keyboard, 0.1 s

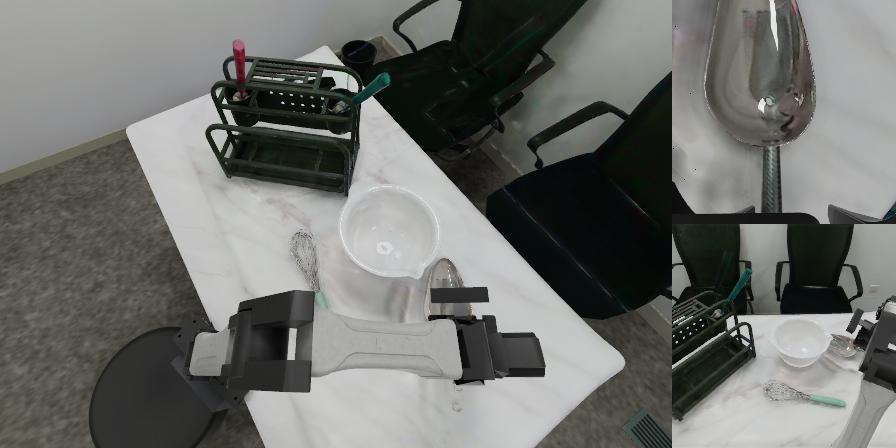R 252 656 24, 35 91 22, 93 -35 -6, 62. Camera 724, 0 90 44, 100 0 0

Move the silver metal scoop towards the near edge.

> f3
